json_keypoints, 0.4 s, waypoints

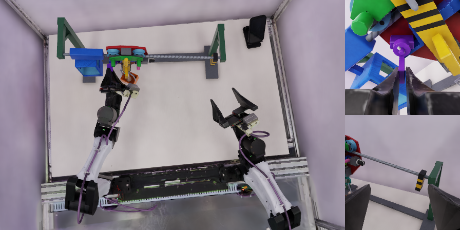R 281 -197 364, 83 36 42, 40 -92 0, 86. L 437 210 311, 97 -19 13, -3 -68 -73, 8. Camera 40 21 1391, 19 -3 -98, -10 -99 1
{"right": {"points": [181.7, -240.1, 313.3, 260.2, -148.1, 364.1, 302.5, -245.5, 364.2]}, "left": {"points": [320.5, 232.8, 295.0, 436.9, 200.8, 300.5, 437.8, 219.7, 320.7]}}

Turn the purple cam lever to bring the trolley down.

{"right": {"points": [181.6, -240.2, 313.4, 260.2, -148.2, 364.0, 302.5, -245.4, 364.2]}, "left": {"points": [320.7, 241.6, 308.3, 437.9, 214.2, 307.5, 438.2, 222.3, 325.8]}}
